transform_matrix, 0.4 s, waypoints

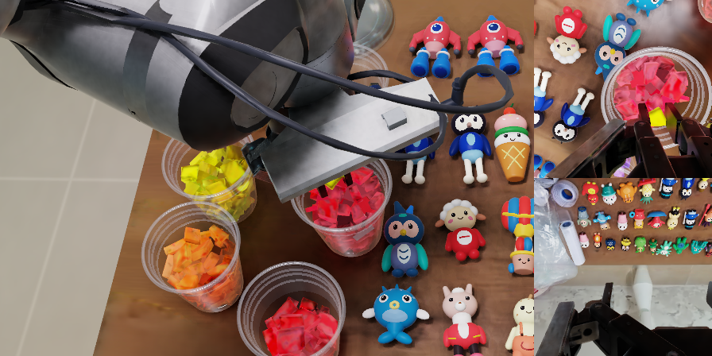R 346 -365 401, 48 -2 -88, 0 100 -2, 88. L 417 128 82, 1 0 -100, -51 86 0, 22. Camera 9 -16 754, 50 25 -83, 14 -97 -21
right matrix: -0.877 -0.001 0.481 0.346 -0.009 1.000 -0.016 -0.365 -0.481 -0.018 -0.876 0.401; gripper: 0.088
left matrix: -0.859 -0.511 0.006 0.417 -0.511 0.859 -0.002 0.128 -0.004 -0.005 -1.000 0.082; gripper: 0.022

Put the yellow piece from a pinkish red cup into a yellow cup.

left matrix: -0.857 -0.516 0.003 0.412 -0.516 0.857 -0.003 0.126 -0.001 -0.004 -1.000 0.132; gripper: 0.000
